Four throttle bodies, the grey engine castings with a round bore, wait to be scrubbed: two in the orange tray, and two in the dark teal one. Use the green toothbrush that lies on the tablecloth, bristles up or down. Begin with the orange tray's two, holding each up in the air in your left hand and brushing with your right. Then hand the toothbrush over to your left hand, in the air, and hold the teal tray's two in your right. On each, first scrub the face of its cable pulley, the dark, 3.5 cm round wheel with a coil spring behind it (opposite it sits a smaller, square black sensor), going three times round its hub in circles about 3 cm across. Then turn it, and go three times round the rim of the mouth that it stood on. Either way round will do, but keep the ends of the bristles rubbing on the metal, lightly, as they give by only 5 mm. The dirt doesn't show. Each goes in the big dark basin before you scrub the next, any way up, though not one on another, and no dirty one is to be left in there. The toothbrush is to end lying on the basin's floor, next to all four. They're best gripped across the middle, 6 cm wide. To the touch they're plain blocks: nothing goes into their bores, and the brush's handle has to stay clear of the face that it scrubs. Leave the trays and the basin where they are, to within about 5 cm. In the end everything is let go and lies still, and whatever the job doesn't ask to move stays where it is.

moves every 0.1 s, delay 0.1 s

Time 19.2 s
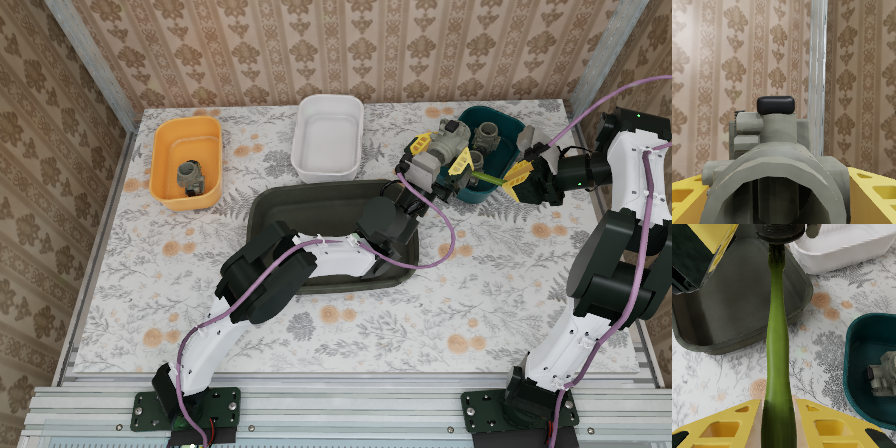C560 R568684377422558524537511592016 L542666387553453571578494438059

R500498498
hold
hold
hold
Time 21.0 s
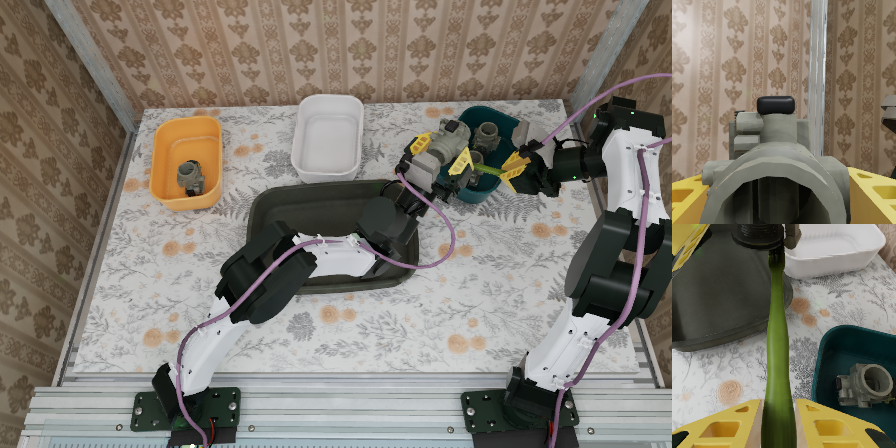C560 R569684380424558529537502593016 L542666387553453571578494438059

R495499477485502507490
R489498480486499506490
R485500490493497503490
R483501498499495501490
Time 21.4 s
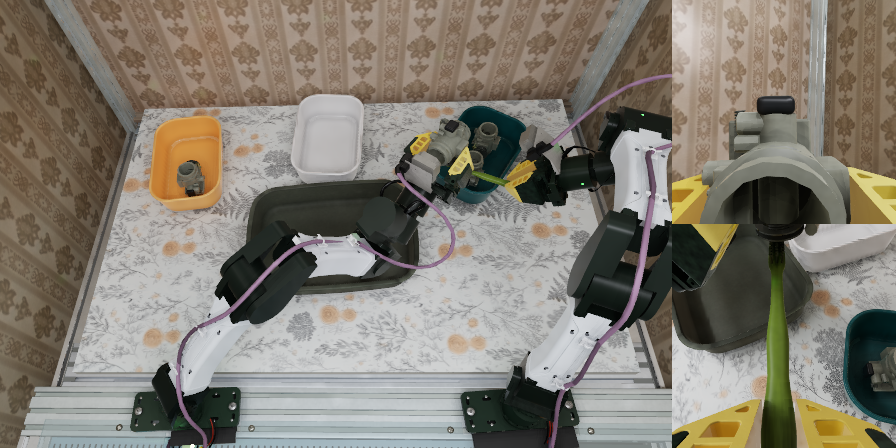C560 R568684376422558523538514592016 L542666387553453571578494438059

R483502510507494498490
R481502519513492496490
R486502527518493495490
R491501531521494494490
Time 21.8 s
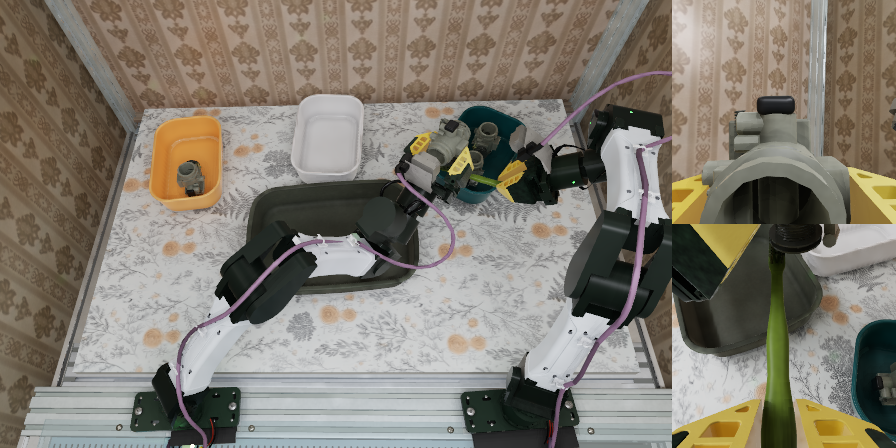C560 R563684378422559521532508594016 L542666387552453571578494438059

R500500531520497495490
R507499530519500495490
R511499520512502497490
R513500511506503499490
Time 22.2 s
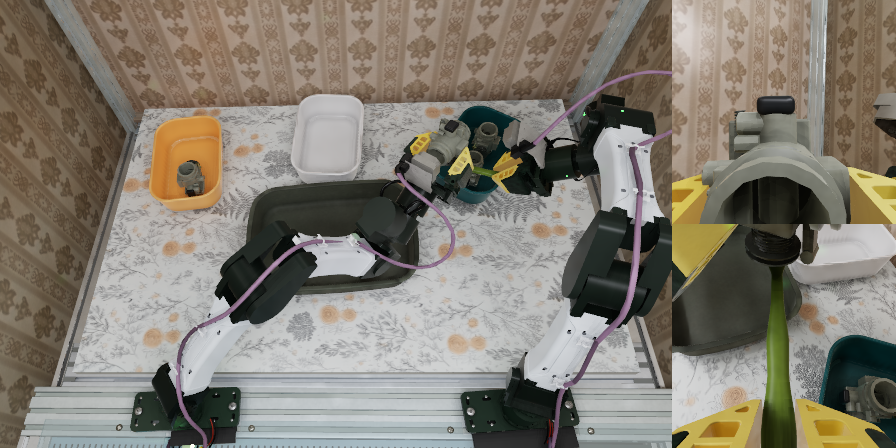C560 R564684383424558528530494595016 L542666387553453571578494438059

R513500499498505502490
R514501491493506503490
R509500482488505505490
R503500477484504507490
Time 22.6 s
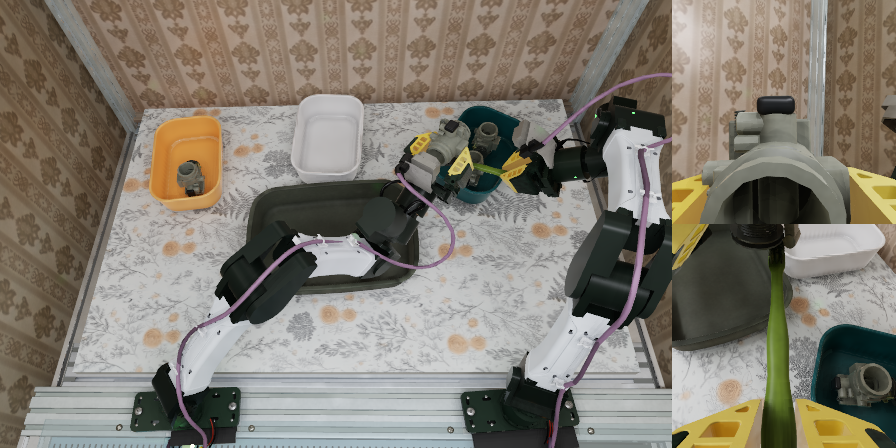C560 R569684381424559529536500593016 L542666387553453571578494438059

R495499477485502507490
R489498479486500506490
R485499490493497504490
R483500498499495501490
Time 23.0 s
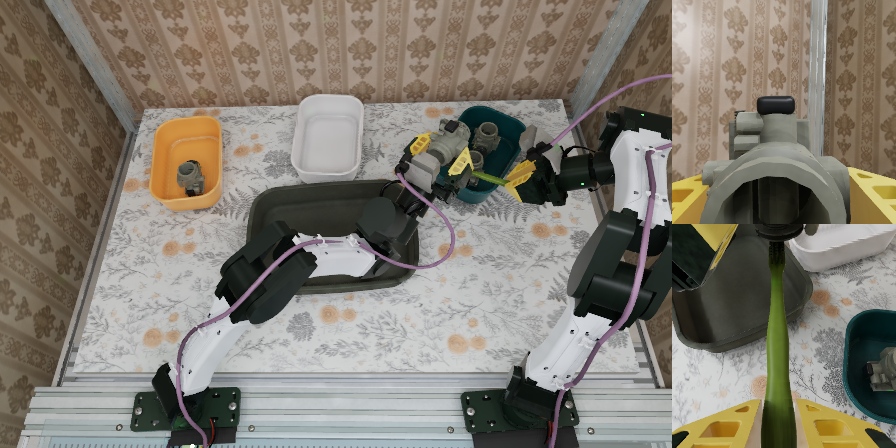C560 R568684376422558523537513592016 L542666387553453571578494438059

R483501510507494498490
R481502518513492497490
R485501527518493495490
R490500532521494494490
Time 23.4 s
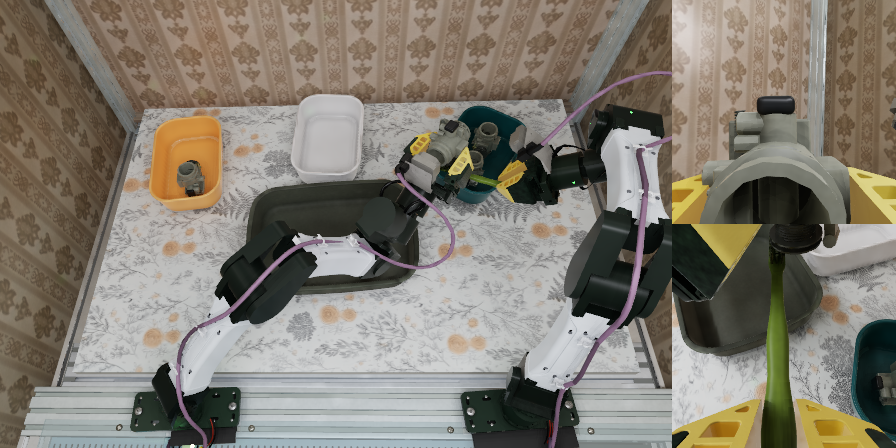C560 R564684378422559522532508594016 L542666387553453571578494438059

R500499531520497495490
R507498530519500495490
R511499520512502497490
R513500511506504499490
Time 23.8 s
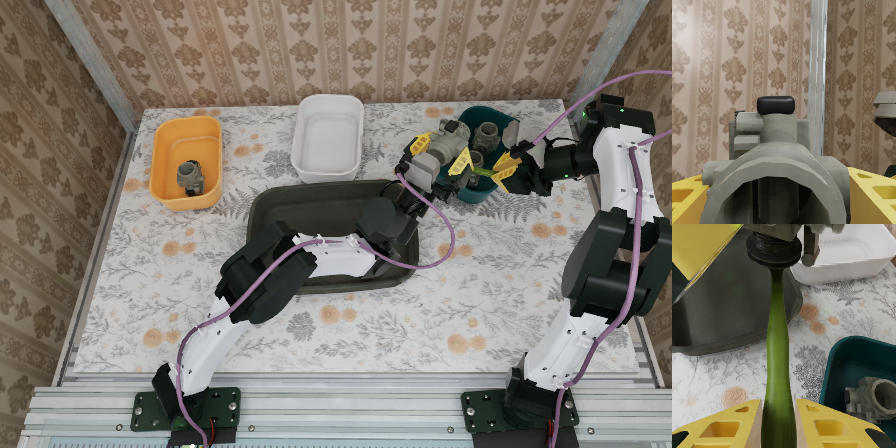C560 R564684383424559528530494595016 L542666387553453571578494438059

R514500499498505502490
R515501491493506504490
R509500483488506506490
R503500478485505507490
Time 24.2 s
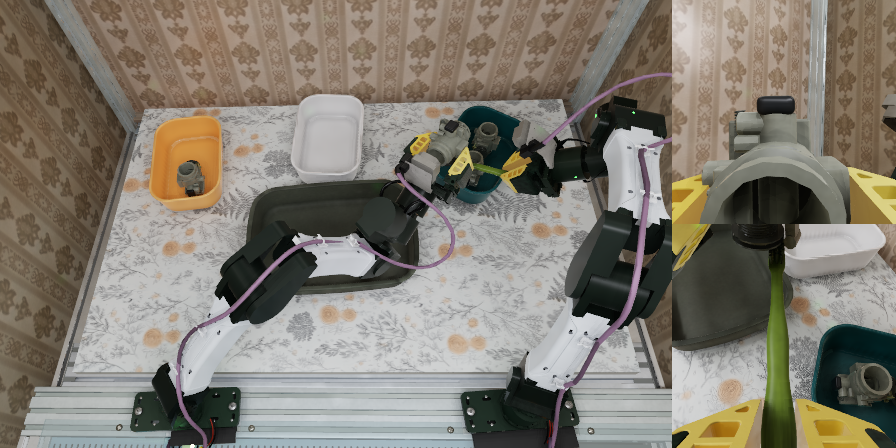C560 R569684381425559529536500593016 L542666387553453571578494438059

R494499478485502507490
R488498478485500507490
R484499488492497504490
R483500497498495502490
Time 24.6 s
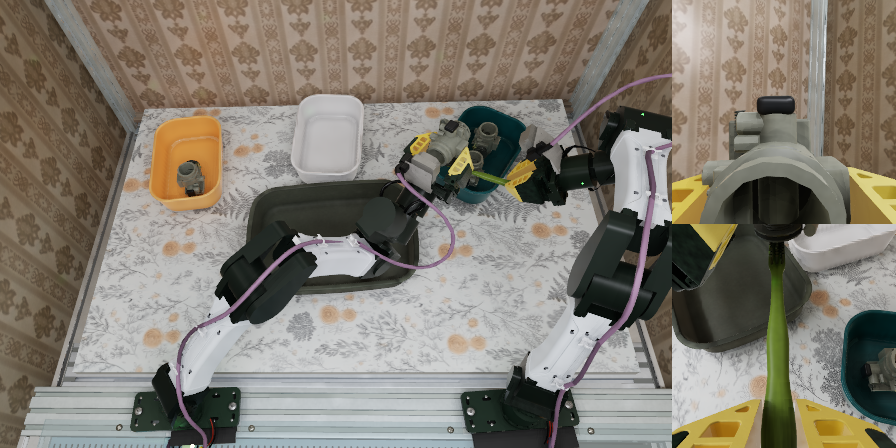C560 R568684376422558523537513592016 L542666387553453571578494438059

R483501510506494499490
R481502518512492497490
R485501526518493495490
R490500532521494494490
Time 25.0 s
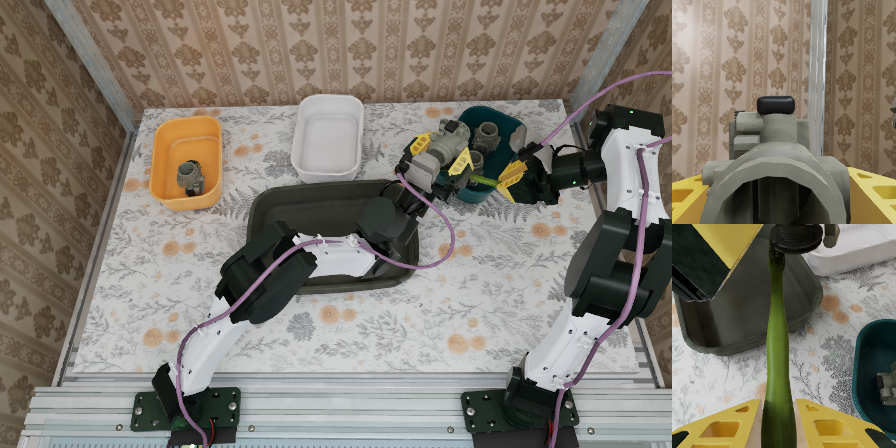C560 R564684378422559521532508594016 L542666387553453571578494438059

R500499532521497495490
R507498531519500495490
R504515517511499496490 L499499503499499501490
R498531505503498497490 L498499506498499503490
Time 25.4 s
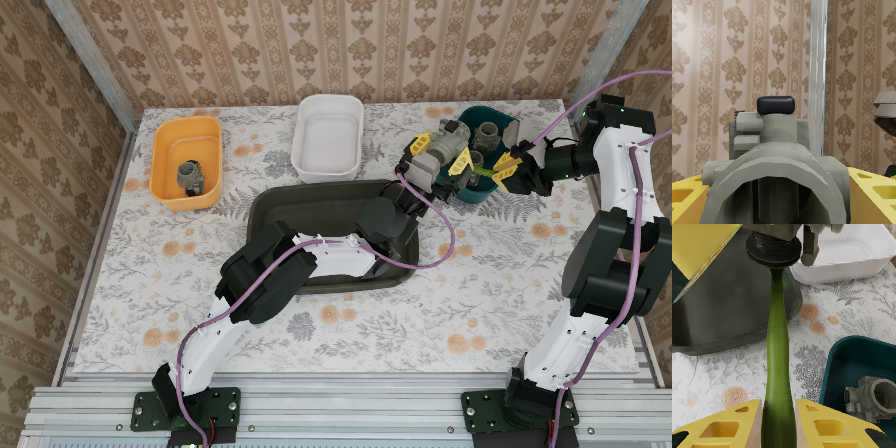C560 R564684383424559528530494595016 L542666387553453571578494438059

R495543500498497497490 L493499516493499508490
R496548500496496496490 L488498523488498512490
R492543502498494493490 L477499530481497516490
R487542500498491492490 L466496532476496517490
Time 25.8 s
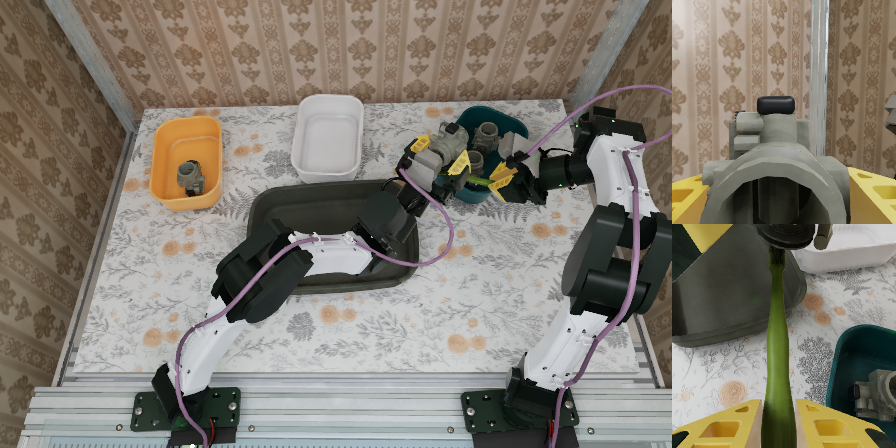C560 R563694382424560524528498596016 L541672393557470576580498440059

R476536492498488491490 L462504523471495517490
R469531487499485490490 L464519513467495516490
R463526480499483490490 L467535500464495516490
R460520476499482491490 L468548492461495516490
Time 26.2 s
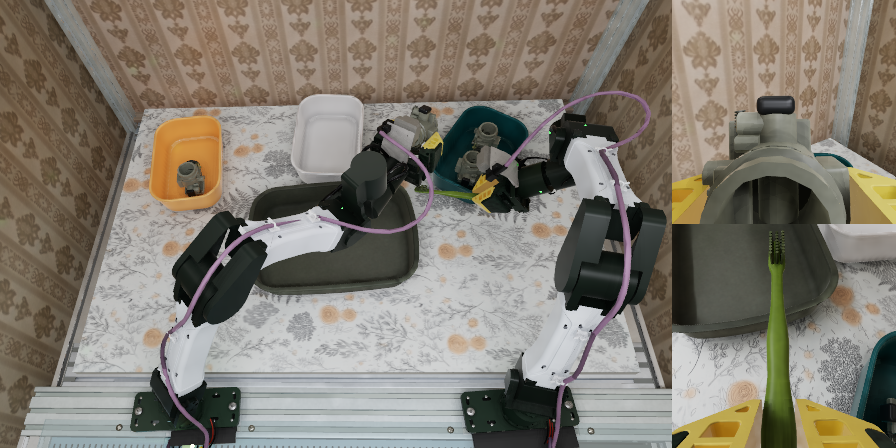C560 R552702378425565509512501599016 L528676401554507584584493446059

R462514474500483493490 L465548482459495515490
R464508474500485495490 L460538476460494513490
R468504477500487497490 L456521469462494510490
R470500480500489499490 L453505466464493508490
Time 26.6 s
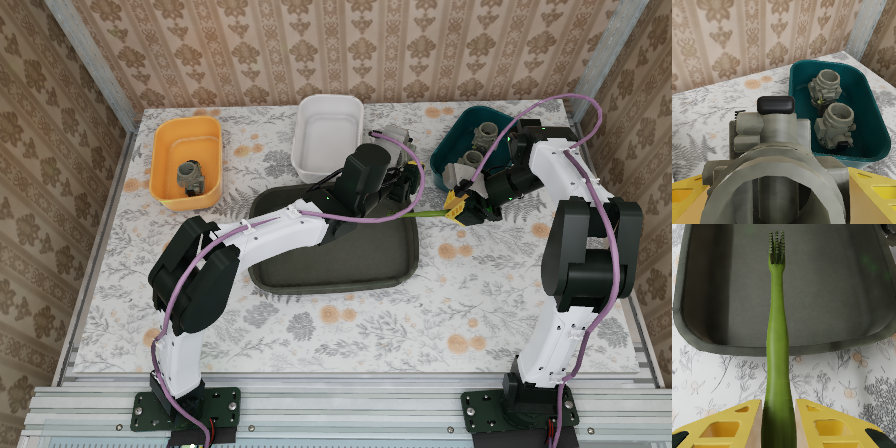C560 R541704373426567497498503600016 L520691395548545575587487452059

R472500482499490500490 L456493461465492506490
R473501484498491501490 L460485457466492505490
R470505486497491502490 L466483449466491505490
R468508488496491502490 L468487443465491507490
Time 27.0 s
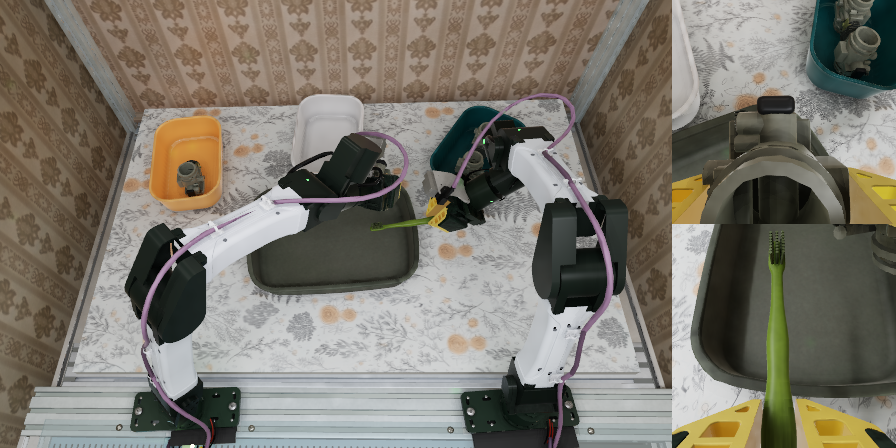C560 R533704369426567489488504599016 L509691385539572557591479465059

R470510490493493502490 L472492443467490509490
R475510493491496501490 L474496445470490511490
R487501496490500500490 L480498455477493510490
R497494497489503500490 L485502465483495509490
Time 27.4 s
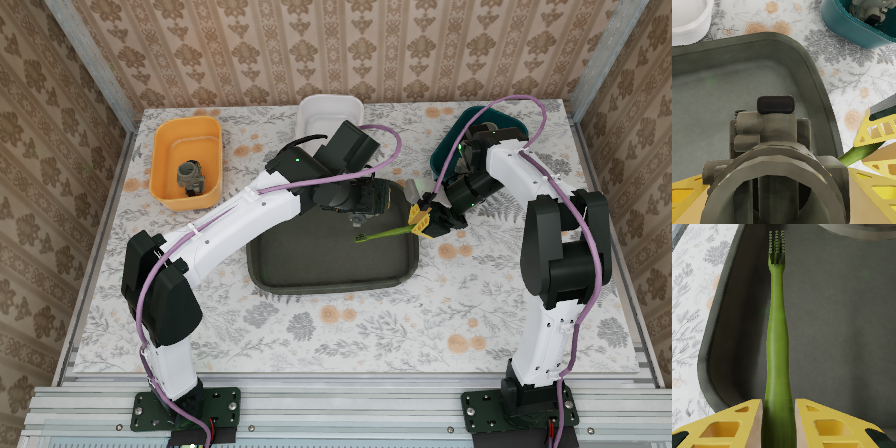C560 R526707367427565480481509598016 L503687372531587539595475479059

R502490496489504500490 L488506478489497508490
R504492495489504499490 L490507487492498507490
R503497495491504499490 L493505492495499506490
R502500496493503499490 L495503495497499505490
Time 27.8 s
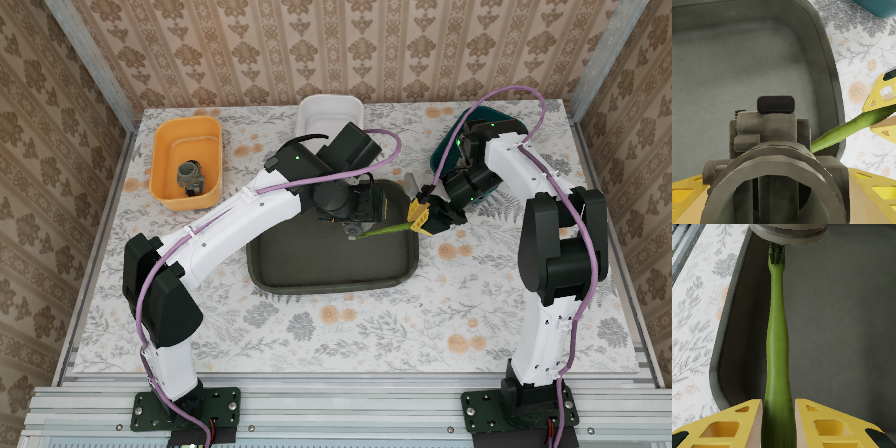C560 R526703367426564478483514597016 L501688368528590533596476483059

R501503497495502499490 L496503496498499505490
R500503497496502500490 L496504496498500505490
R500503498496502500490 L497505496498500505490
R500503498496502500490 L497506497498500504490
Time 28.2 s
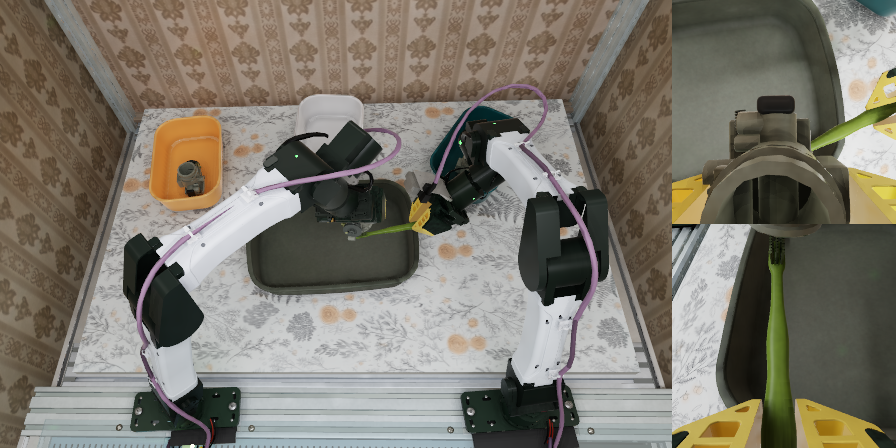C560 R527703366426564477484516597016 L501687367527591532596477484059

R500503498497501500490 L497506498498500503490
R500503498497501500490 L497503500
R500503498 L498500501
R500503498 L499499502
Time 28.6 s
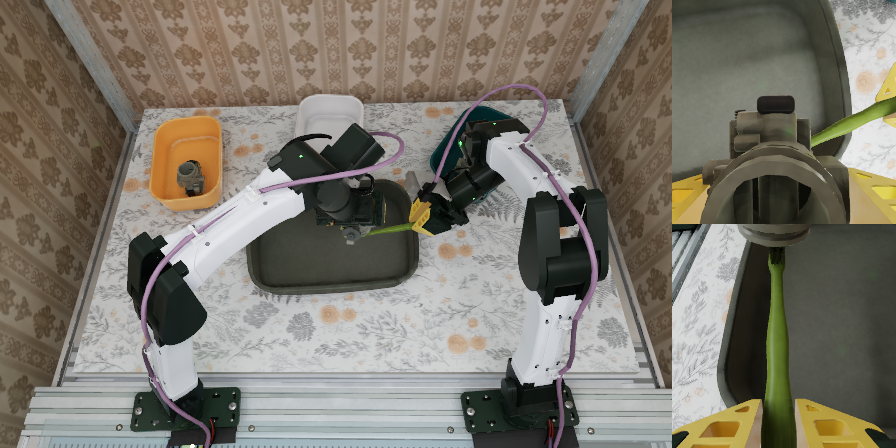C560 R527703366426563477485518597016 L501689366525592529596479484059

R500502498 L500499502
R500502498 L500500502
R500502498 L500500502
R500502498
hold
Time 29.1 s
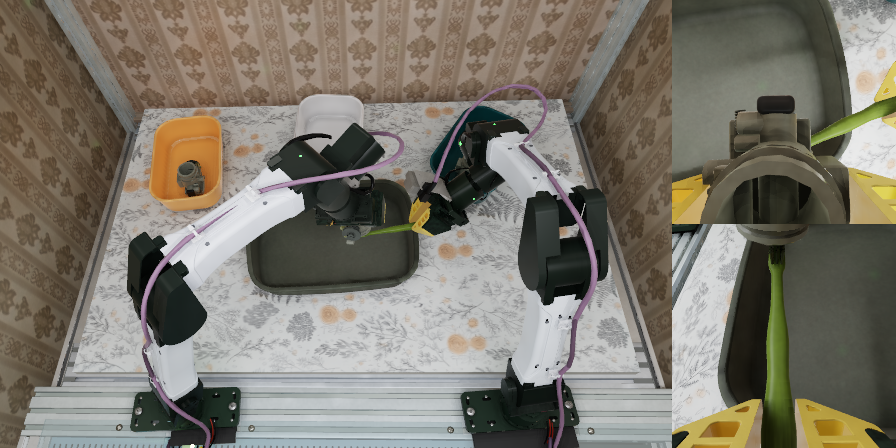C560 R527703366426563476485519597016 L501689366525592530596479484059

hold
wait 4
R503497500498501499490
R507493499497502499490
R510490499495503499490
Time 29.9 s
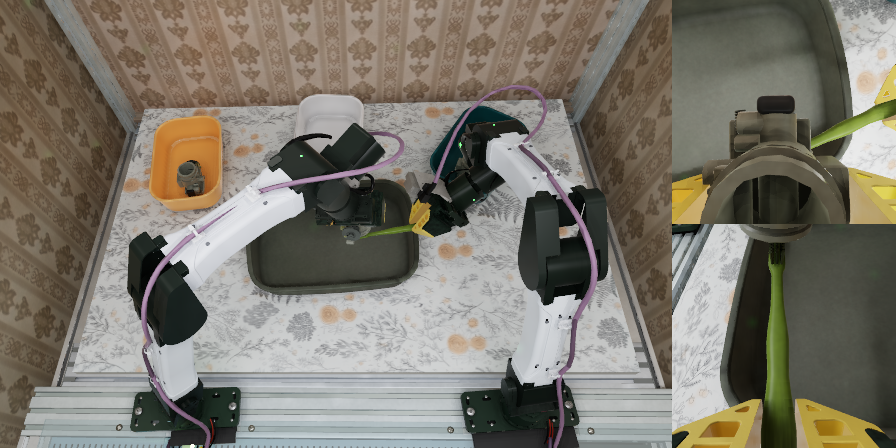C560 R527703365426563475486521597016 L501689367525592530597479484059

R512486500495503499490
R509486502496503499490
R506486502
R503489502
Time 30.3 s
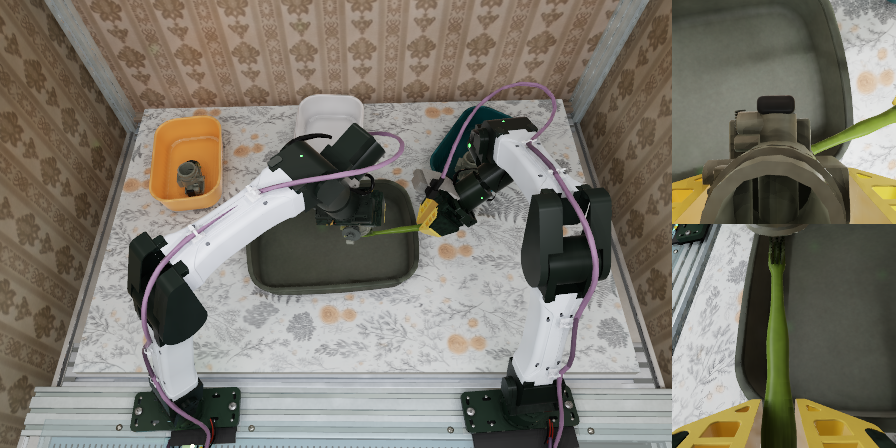C560 R530701365426562474490528596016 L501689367525592530597479484059

R502491502
R501492504
R501492505
R501492505
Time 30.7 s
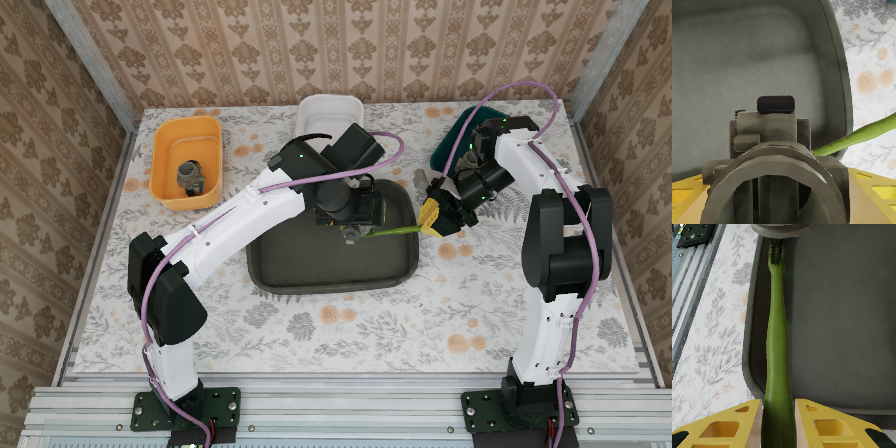C560 R530701364426561473490530595016 L501689367525592530597479484059

R501492505
R501494504
R501497502
R501498501
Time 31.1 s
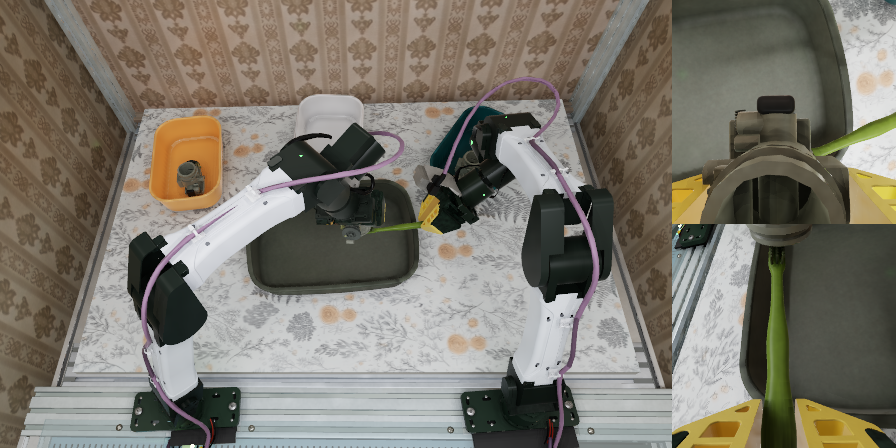C560 R531699365426562474490528596016 L501689367525592530597479484059

hold
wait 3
R495498492497498500490
R489497484494495499490
R480500491501493500490
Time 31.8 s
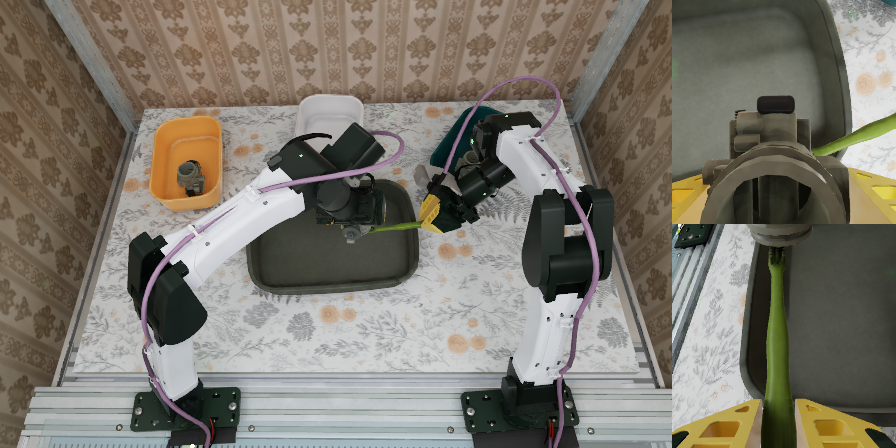C560 R531699364426562473490529595016 L501689367525592530597479484059

R473503500510491502490
R470506511517491503490
R471507522522492505490
R480506529523496505490
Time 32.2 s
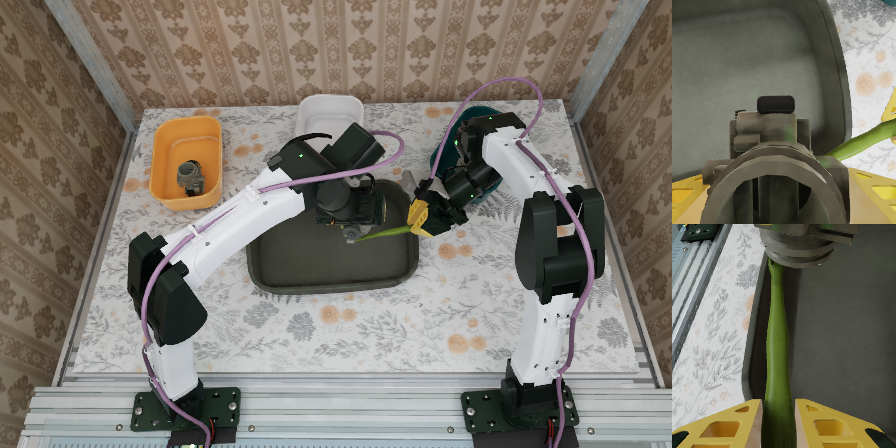C560 R523700365428564473481519596016 L501689367525592530597479484059

R488504533522498505490
R499502528515502504490
R507501522510504502490
R515500510500506501490
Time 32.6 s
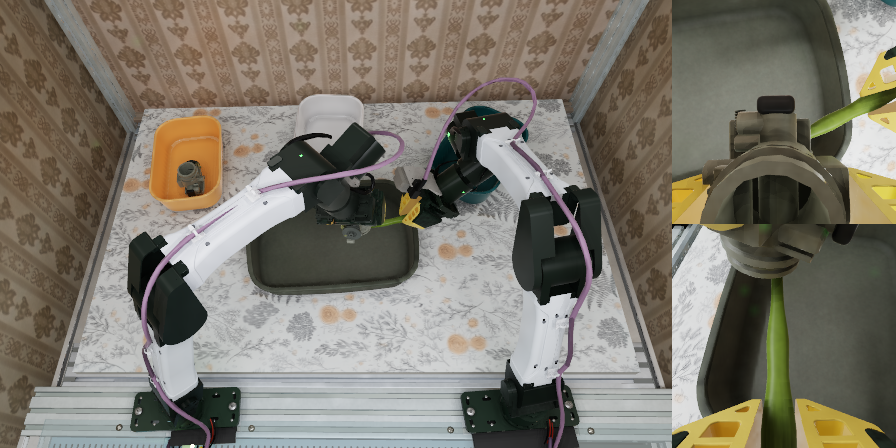C560 R523701370426565481482509598016 L501689367525592530597479484059

R522498501493507500490
R522496489487507499490
R519494479482506499490
R509493473481503499490
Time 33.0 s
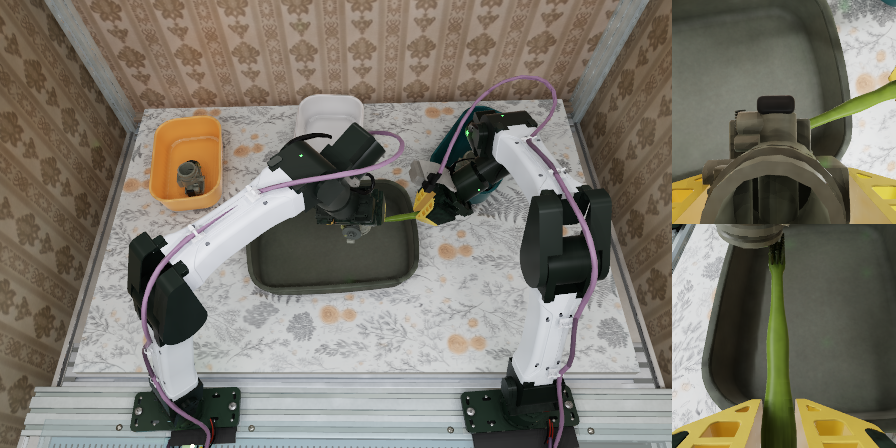C560 R530700370426564481490518598016 L501689367525592530597479484059

R502492470481500499490
R492494476488497500490
R485497482494494500490
R478501494504492501490
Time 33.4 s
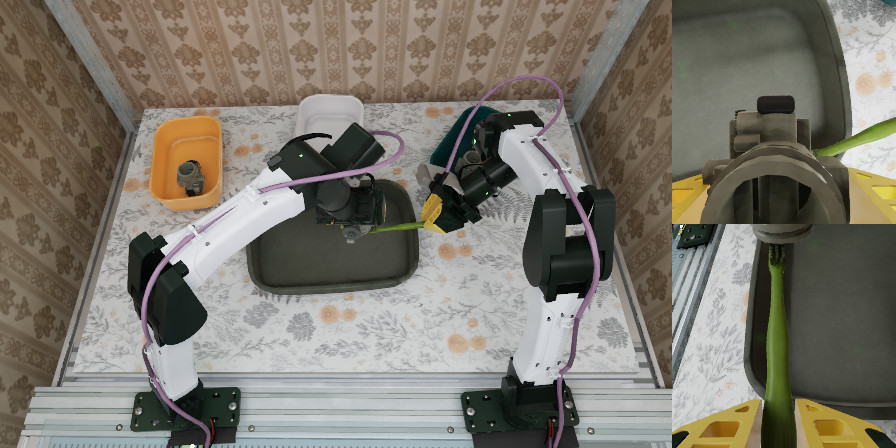C560 R531699364426562473491530595016 L501689367525592530597479484059

R470505502511490502490
R469506513518491504490
R471507524523492505490
R481506531523496506490
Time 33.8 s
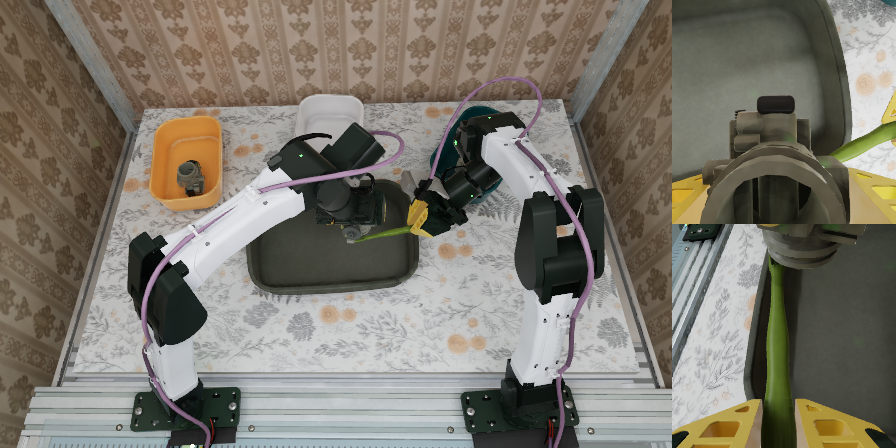C560 R524700364428564472481521596016 L501689367525592530597479484059

R488504534522499506490
R498503528516502504490
R506501522510504503490
R515500509500506501490
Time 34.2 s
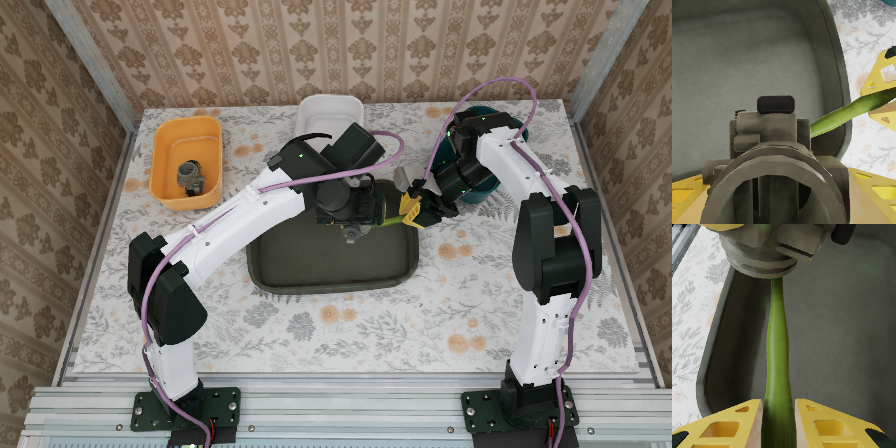C560 R522701370427565480481508598016 L501689367525592530597479484059

R522498500493507500490
R522496488486507499490
R518494478481506499490
R509492473481503499490
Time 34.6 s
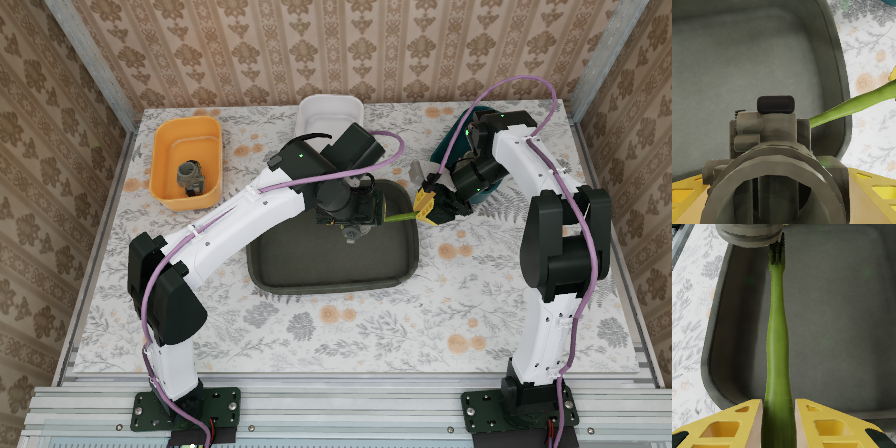C560 R530700369426564480490518598016 L501689367525592530597479484059

R502491471481501499490
R492494477488497500490
R485496483494495501490
R478501495504493502490
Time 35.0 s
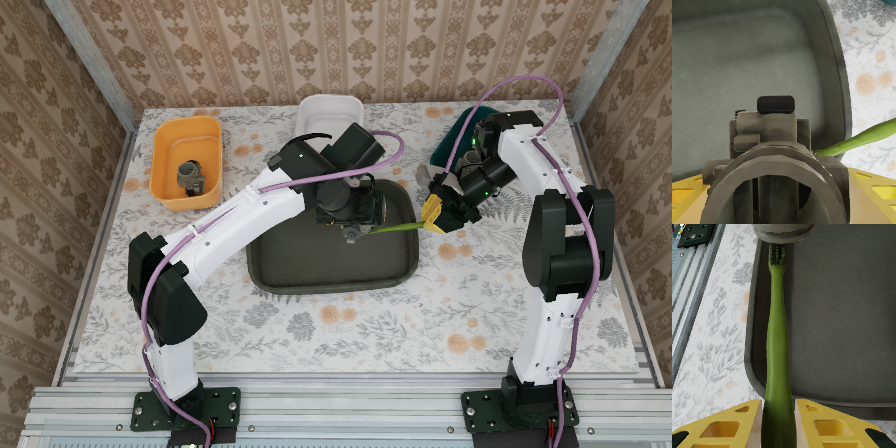C560 R531698364427562473490530595016 L501689367525592530597479484059

R470505503511491503490
R469506514518491504490
R470507523522492505490
R480506530523496506490
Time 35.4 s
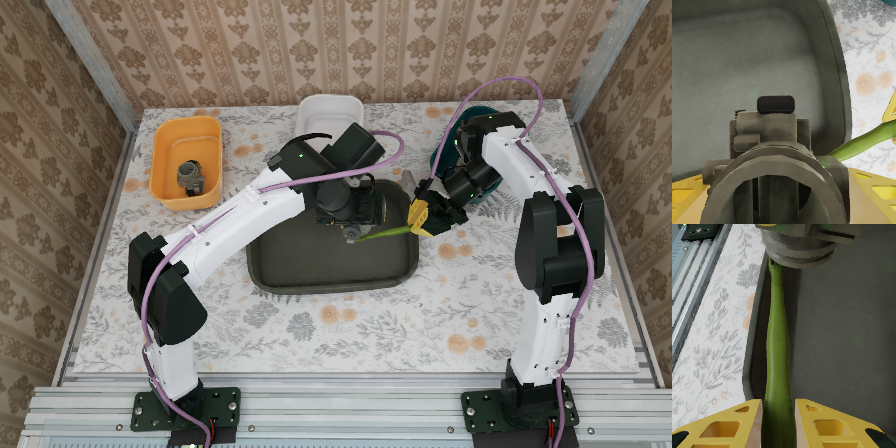C560 R524700364428564472481521596016 L501689367525592530597479484059

R487504534522499506490
R499503528515502504490
R507501522509504503490
R515499509500506501490
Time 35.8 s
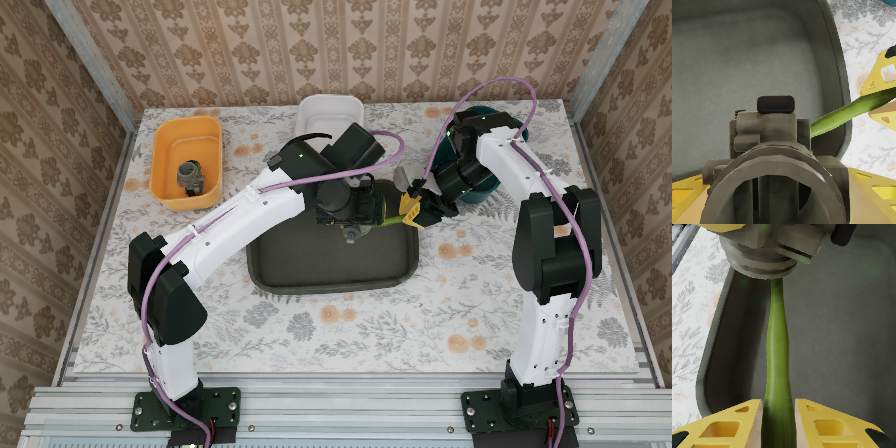C560 R523701370427565480481509598016 L501689367525592530597479484059

R521498501493507500490
R520496489487507500490
R518494479482506499490
R509493474481503499490
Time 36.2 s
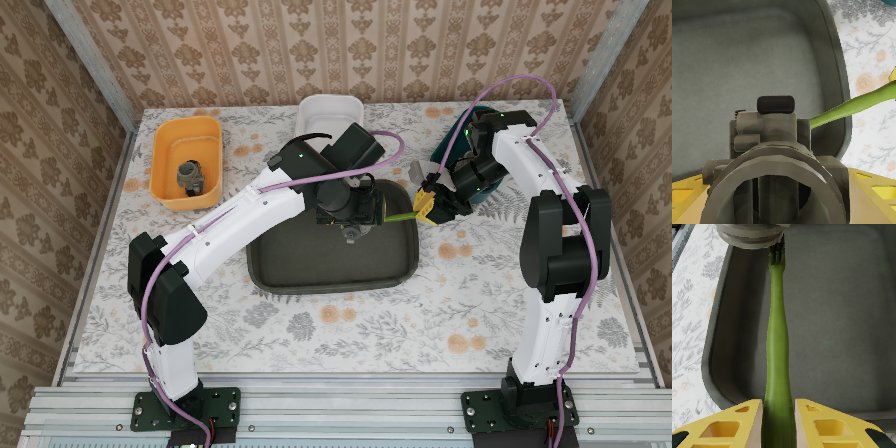C560 R530700370426564481489517598016 L501689367525592530597479484059

R502491471481501500490
R492494476487497500490
R485497482494495501490
R478501494503493502490
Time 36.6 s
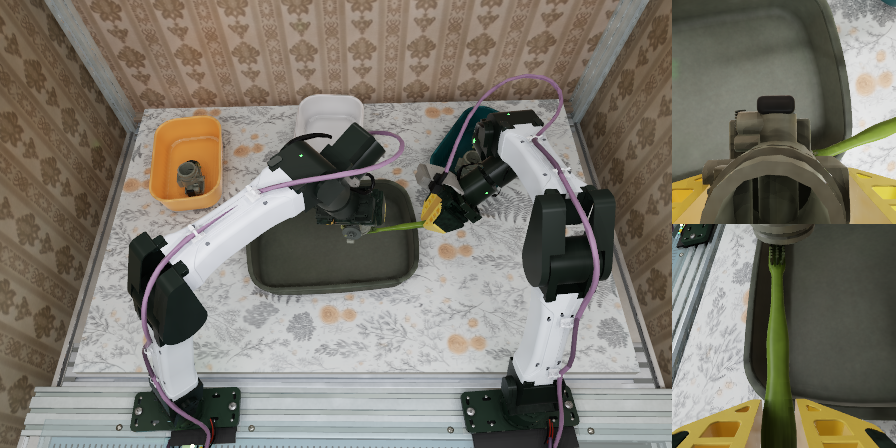C560 R531698364427562472490530595016 L501689367525592530597479484059

R470505503511491503490
R469506513517491504490
R470507523522492505490
R480506530523496506490
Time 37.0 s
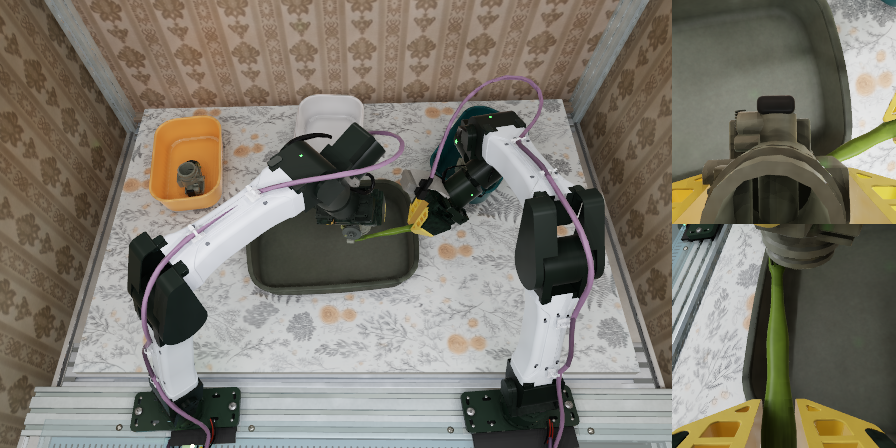C560 R524700364428564472481521596016 L501689367525592530597479484059

R487504534522499506490
R497509515516498502490 L497500502501499501490
R504514495511496498490 L495500504
R508513483512492493490 L488503510503497502490
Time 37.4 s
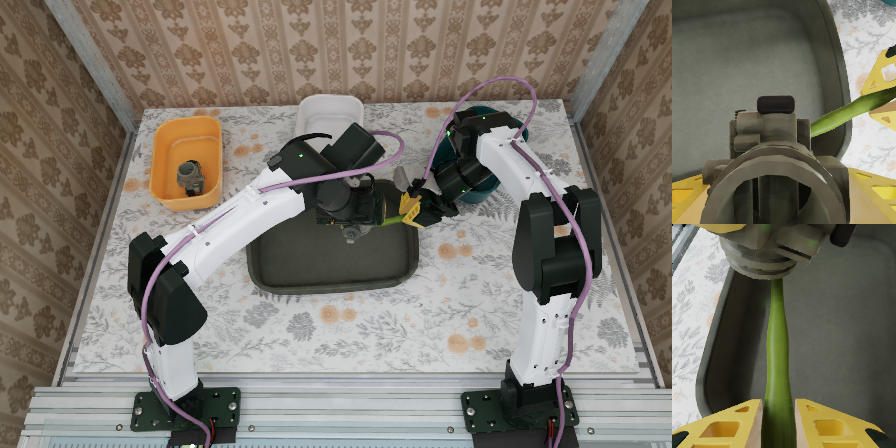C560 R522702368427565479480509597016 L501689367525592530597479484059

R510507480517490489490 L481505516504495504490
R507490483526487485490 L472511525506493506490
R503480482530484481490 L466511533510491507490
R496474480532483478490 L464512536512491508490
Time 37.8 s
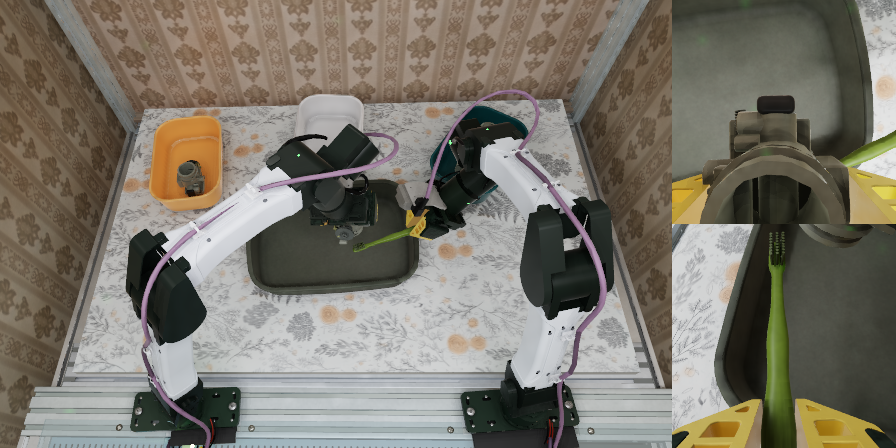C560 R525701361438577483471498596016 L495695371518594530598484490059

R493474480532484476490 L463509535513491508490
R494478481531485475490 L464499535515492507490
R496479483531487474490 L464492536516492506490
R499480486531489475490 L463490536516492506490
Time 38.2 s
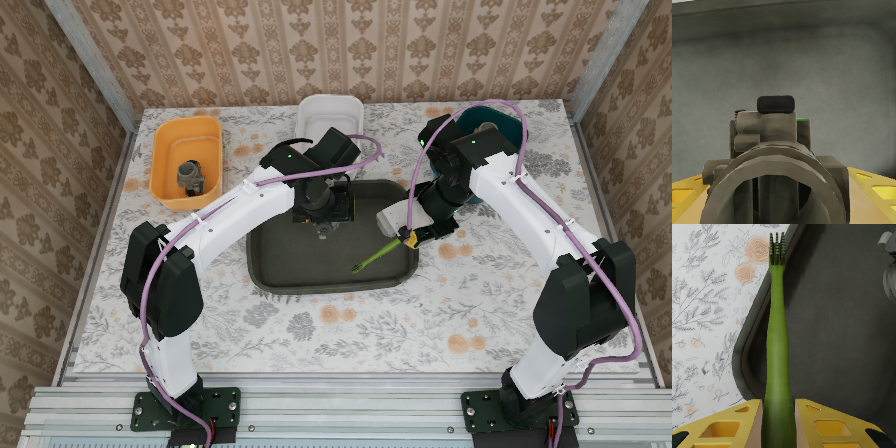C560 R519692351462592498446479582016 L482703380506593536600494498059

R501478487531491476490 L463490535516492506490
R503478492528493480490 L468497529514493506490
R504479497525496484490 L473502525513494506490
R505483505519499490490 L482501518511496504490
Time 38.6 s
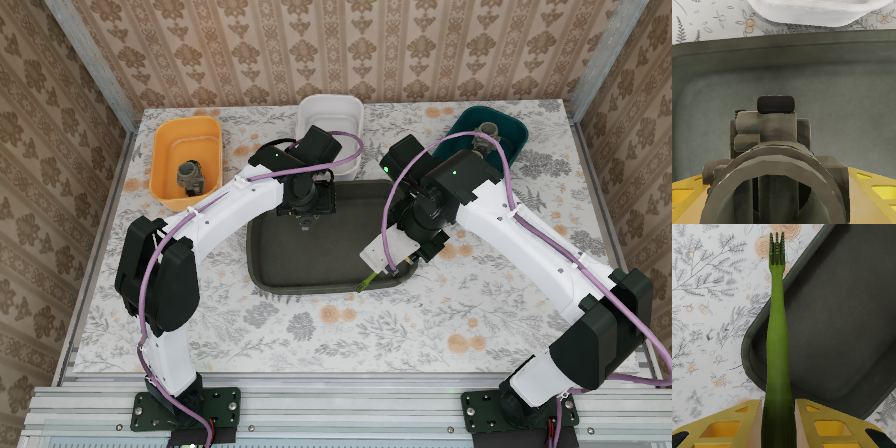C560 R518688344478597513433475569016 L474708385499591541600500504059

R505487508515502495490 L489499515510497503490
R503489509512503498490 L493492513510498501490
R501489507510502500490 L495488512509498501490
R499490506509501501490 L494487511508499502490
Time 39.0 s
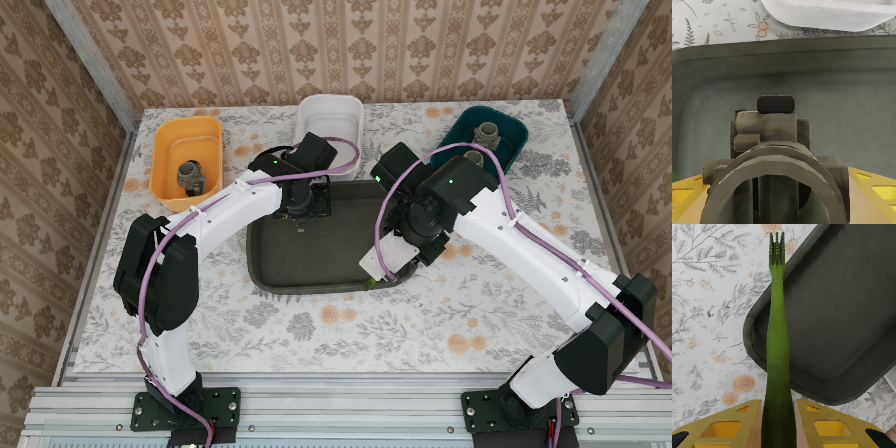C560 R520687345483597519431475568016 L473711387498590543600500505059

R499490506508501502490 L493486510508499502490
R498491505507501502490 L493486510508498502490
R497495505505501502490 L493486509507498502490
R496499504503501501490 L493487507506498502490
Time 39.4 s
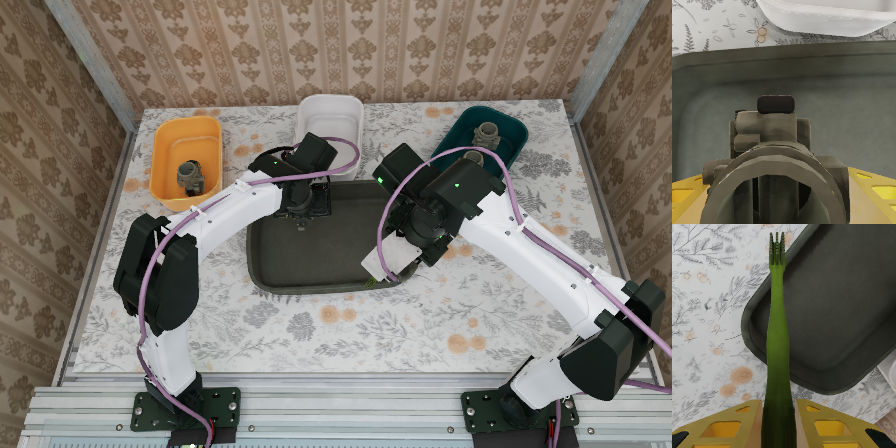C560 R520685345483596524431471567016 L472710388496589545600501506059

R496501504 L495488505505499501490
R497501503 L497489503504499500490
R498502502 L499491501503500499490
R499502501 L500495500
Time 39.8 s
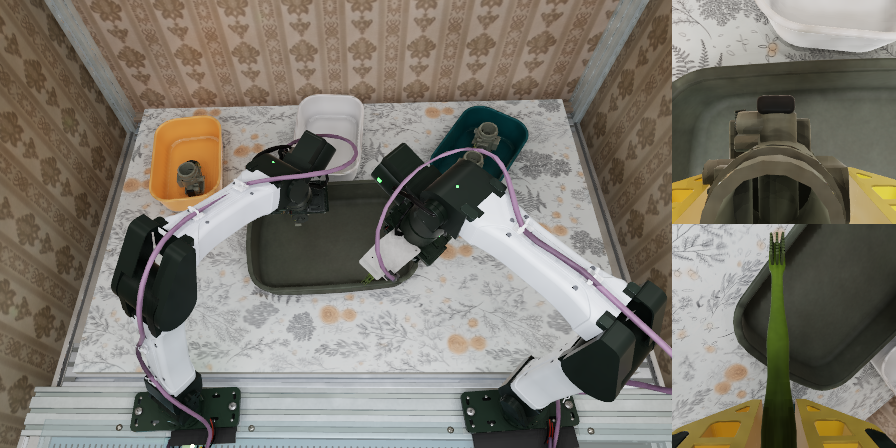C560 R519684346483595526432470567016 L471708389495587549600502506059

R500502500
R500503499 L501502499
R500503499 L501502499
R500502499 L501502500
R500502499 L501502500
R501502499 L501502499
R501502499 L501502499
R501502500 L501502499
R501502500 L501502500
R501502500
R501502500
R501502500
R501502500
R501502500
R501502500 L502515500
L503527500499501499490
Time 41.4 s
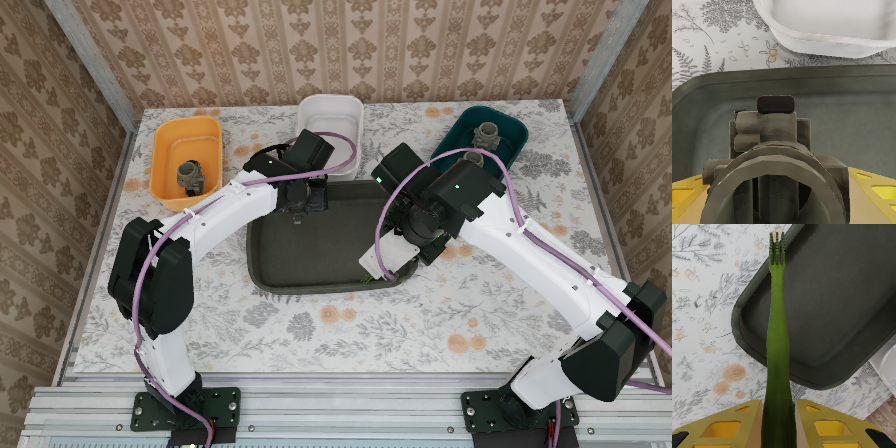C560 R519684346482595526432469567016 L471707389496587550600501506059

L503540499
L504546500498502499490
L506545503
L507543505
